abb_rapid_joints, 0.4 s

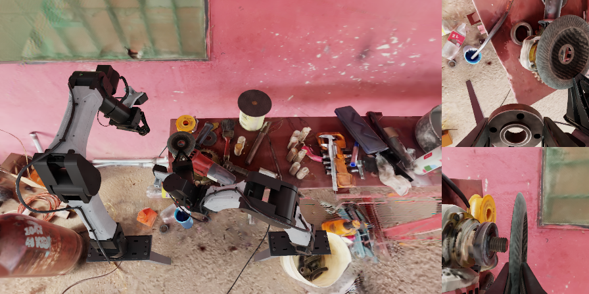R joints 71 119 63 34 59 -69, 297 99 122, 97 17 -19, 19 -1 98, 8. L joints -3 110 111 -90 25 16, 355 224 201, -1 -42 -91, -32 -86 40, 38. Camera -90 -17 914, 46 -3 -89, -3 -100 2
T_ROB_R: MoveAbsJ [70.6,119.0,63.0,34.4,58.6,-68.9], vmax, fine, tool0;
T_ROB_R: g_MoveTo 8.0;
T_ROB_L: MoveAbsJ [-2.5,109.9,110.5,-89.7,24.8,16.1], vmax, fine, tool0;
T_ROB_L: g_MoveTo 38.4;

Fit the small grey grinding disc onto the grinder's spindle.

T_ROB_R: MoveAbsJ [71.2,120.5,64.2,36.1,60.4,-69.1], vmax, fine, tool0;
T_ROB_R: g_MoveTo 0.0;
T_ROB_L: g_MoveTo 0.0;
